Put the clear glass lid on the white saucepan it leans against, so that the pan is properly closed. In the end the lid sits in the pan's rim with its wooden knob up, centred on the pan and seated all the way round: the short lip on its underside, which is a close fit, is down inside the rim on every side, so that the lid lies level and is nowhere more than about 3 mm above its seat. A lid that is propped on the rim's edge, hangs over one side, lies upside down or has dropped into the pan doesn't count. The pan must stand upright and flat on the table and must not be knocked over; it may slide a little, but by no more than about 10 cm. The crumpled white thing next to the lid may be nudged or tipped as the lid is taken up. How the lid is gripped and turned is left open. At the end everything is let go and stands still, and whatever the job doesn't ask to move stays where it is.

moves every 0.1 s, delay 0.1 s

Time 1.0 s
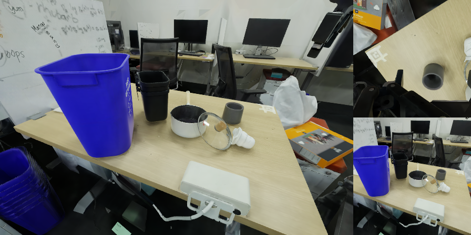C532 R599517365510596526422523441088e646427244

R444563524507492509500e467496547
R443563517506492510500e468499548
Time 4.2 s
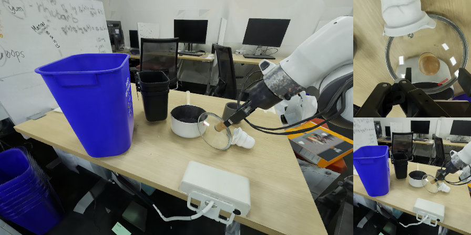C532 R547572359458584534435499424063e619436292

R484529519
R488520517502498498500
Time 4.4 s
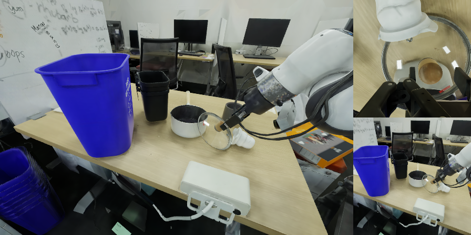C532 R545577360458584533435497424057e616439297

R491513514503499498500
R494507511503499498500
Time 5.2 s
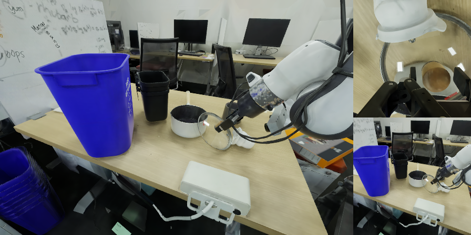C532 R543581363458584534436499423056e612443300

R499501502
R501501500500499499460
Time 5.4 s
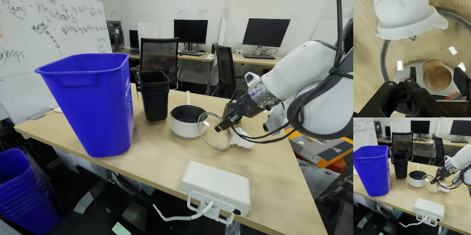C532 R542581364458584534436500423056e612443300

R501500500500500499460
R501500499500500500460
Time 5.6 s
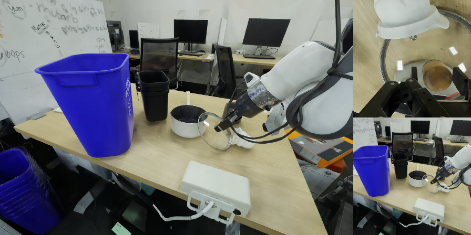C532 R542581364458584534436500423049e612444300

R501500499500500500460
R501500499500500500463
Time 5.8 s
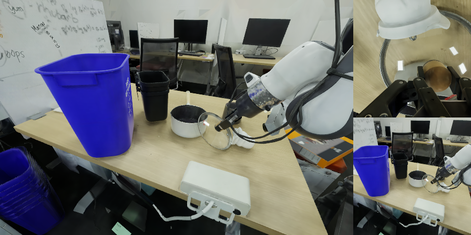C532 R542581364458584535436500423037e611444300

R501500499500500500463
R501500499500500500463
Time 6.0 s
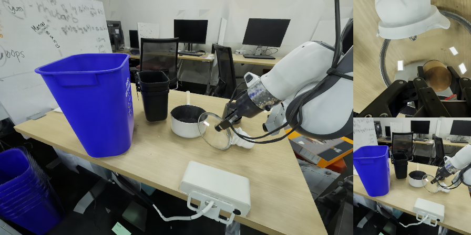C532 R542581364458584535436500423037e611444300

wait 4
R499491500499500499490
R498482502
R492468507493500493490
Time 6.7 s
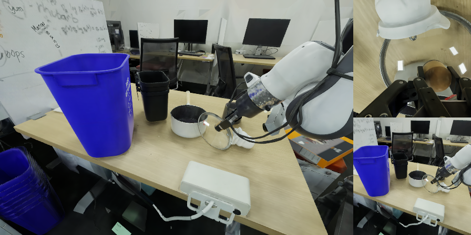C532 R542581364459584534436500423037e612443300

R486455513489500487490
R474444526485500483490
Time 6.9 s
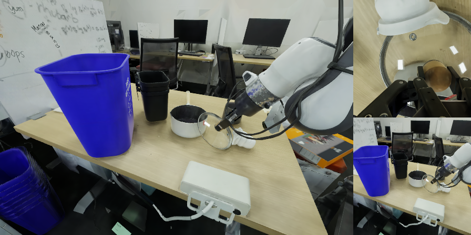C532 R542580364462587531437500422037e613442299

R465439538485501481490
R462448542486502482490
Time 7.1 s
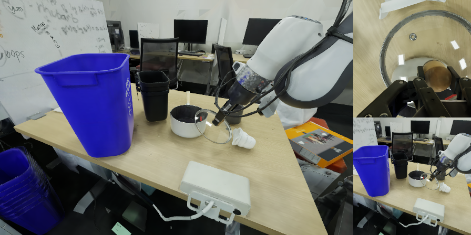C532 R538573367470593523438500421036e617439296

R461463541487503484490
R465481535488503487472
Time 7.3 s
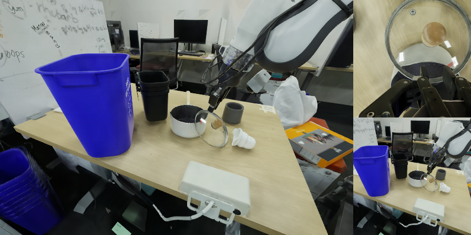C532 R533564372479596517439501421024e617438295

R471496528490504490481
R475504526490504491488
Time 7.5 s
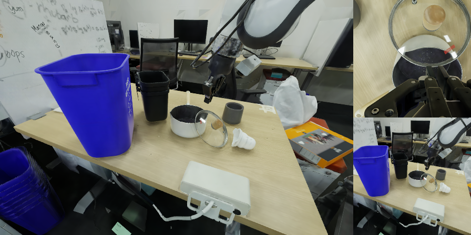C532 R529559376486598512439501421008e615440298

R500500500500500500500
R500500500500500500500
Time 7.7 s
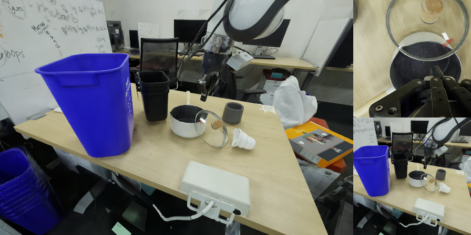C532 R525560378489599507439499421000e613443301

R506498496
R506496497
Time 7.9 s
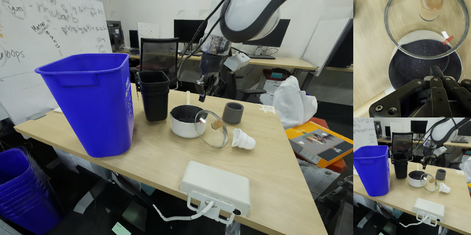C532 R524561378489599506439498421000e612445302

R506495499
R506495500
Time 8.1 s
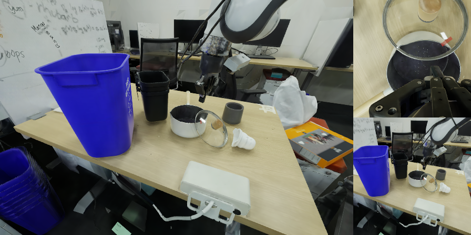C532 R524561377489599506439498421000e612444302

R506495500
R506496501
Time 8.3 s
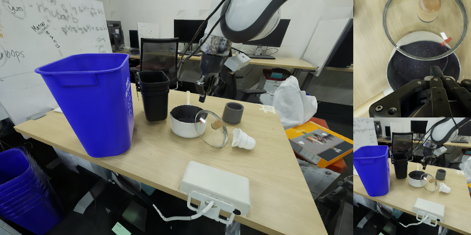C532 R525560377489599506439498421000e613444302

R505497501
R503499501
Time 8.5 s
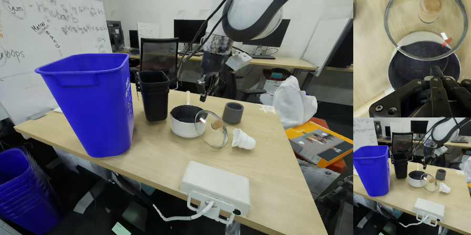C532 R525560377488599507439498421000e613444301

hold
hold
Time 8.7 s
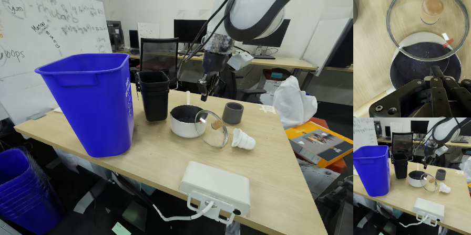C532 R526559377488599508439499421000e614443301

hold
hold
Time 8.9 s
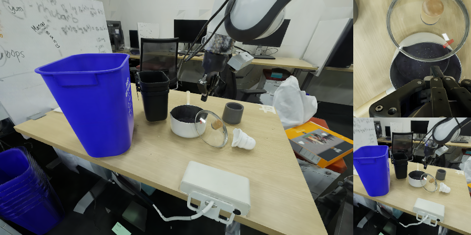C532 R526559377489599508439499420000e614443301

hold
R499501501e500500500
R502503500502501502500e502498499
R505507500504501504500e504496496
R511511497506501506500e508492493
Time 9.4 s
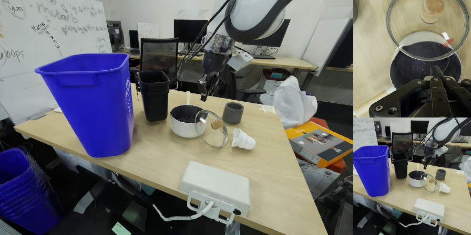C532 R526560377487599509439499421000e614443301

R519513493508501507500e511488488
R526512489510502508500e514485484
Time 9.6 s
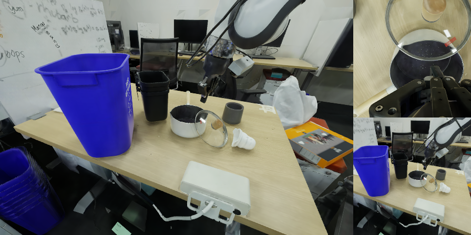C532 R526562378484598512439499421000e615443301

R531510483511502509500e515482479
R535507477511502510500e516481476
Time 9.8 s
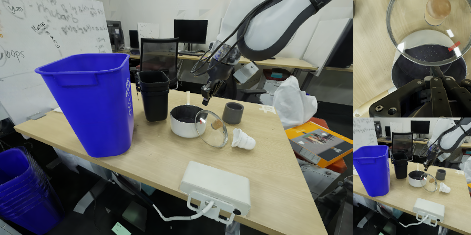C532 R529564377479596517438500421000e616441300

R538504472511502511500e516480474
R541500469511502511500e516481472
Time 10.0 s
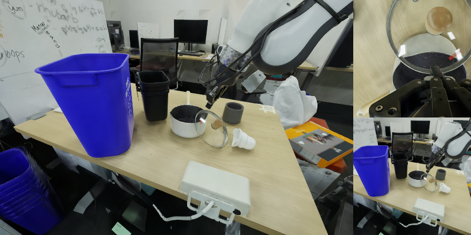C532 R532566374473594522438500422000e618439298

R541496468510502511500e515482472
R540493468509502510500e514483473
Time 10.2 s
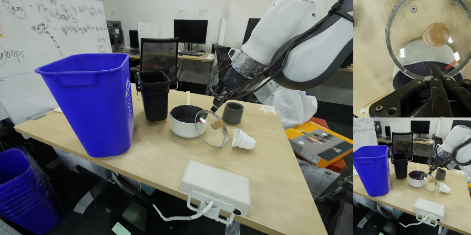C532 R537567370466590527438500422000e620437295

R536491471508502509500e512485475
R530490476507502507500e509488478
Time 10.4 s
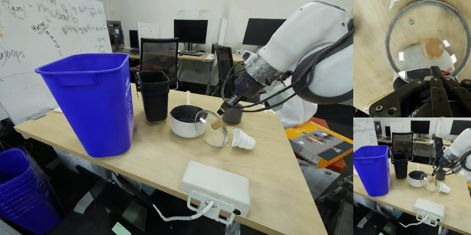C532 R541567365461587531437499422000e622435293

R523490484505501504500e507491482
R515492493503501501500e505493487
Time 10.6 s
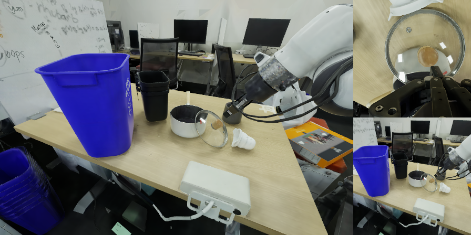C532 R545566361457584533437498423000e623434290

R509493500
R505493504
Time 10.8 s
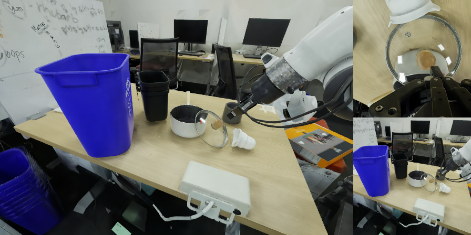C532 R547566359457583534436499423000e624433289

R504494505
R504495505
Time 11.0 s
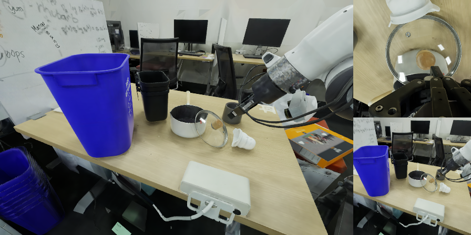C532 R547566358457583535436499423000e624433288

R503496505
R503498503
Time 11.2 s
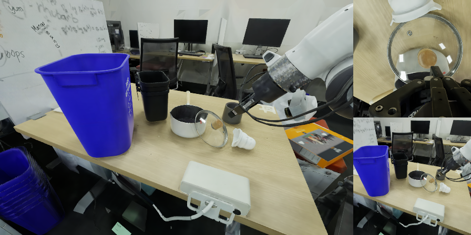C532 R548565359457583535436499423000e624433288

R502500501
R501501500
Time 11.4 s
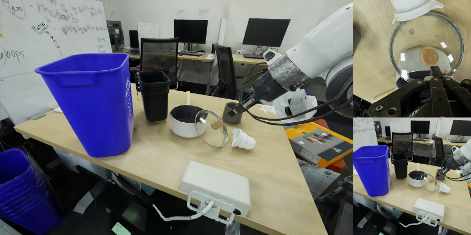C532 R548564360457583536436500423000e625433288

hold
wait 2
R498506503500500499540
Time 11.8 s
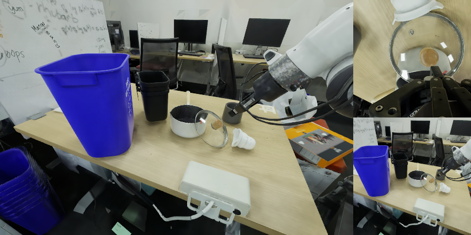C532 R548564360457583536436499423000e625433287

R496510505500499500540
R491516506500499500540
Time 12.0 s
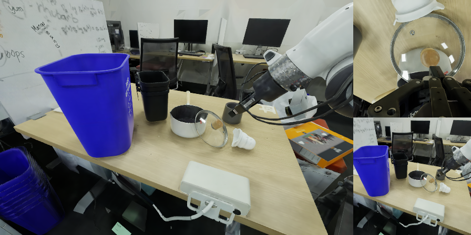C532 R549564360457583536435500424007e625433288

R487522508500499500540
R483527512500499501540
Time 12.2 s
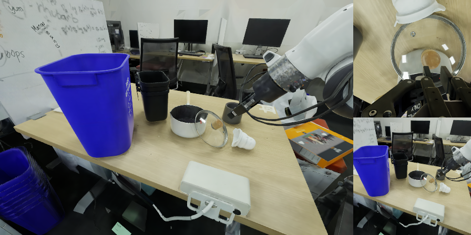C532 R549566360458584536435500424025e624433288

R479529516501499502533
R481525515501499502524
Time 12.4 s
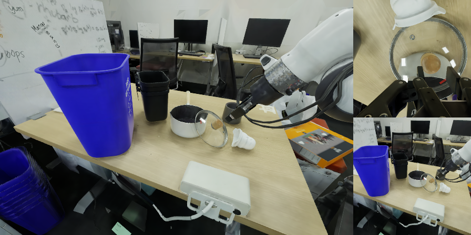C532 R548569360459584535435500424042e622434290

R483525516501499502514
R484523516501499502505
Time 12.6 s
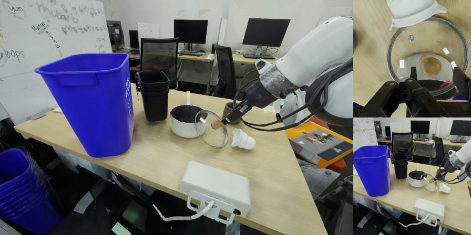C532 R546572361459584535436500423058e619436293

R485521516
R486519515
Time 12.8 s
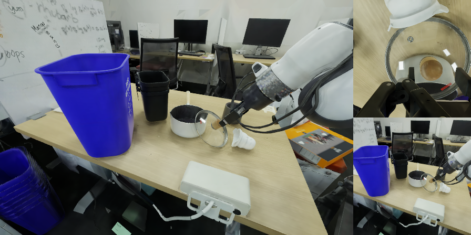C532 R545574362458584534436499423060e618438295

R488515512
R489514511
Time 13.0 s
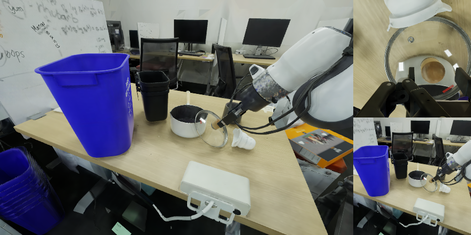C532 R544576363458584534436499423060e617439297

R489514510
R490514511
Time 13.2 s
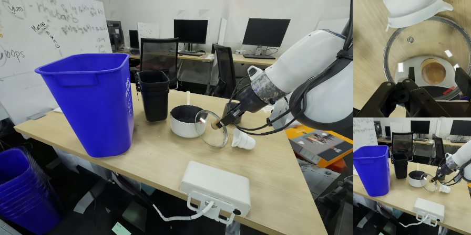C532 R543577364458584534436499423060e616440298

R489515511
R490515511
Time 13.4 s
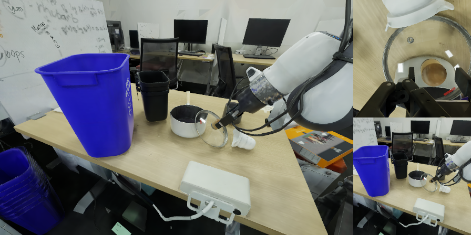C532 R542578364458584534436499423060e615441299

R491513510
R492511509
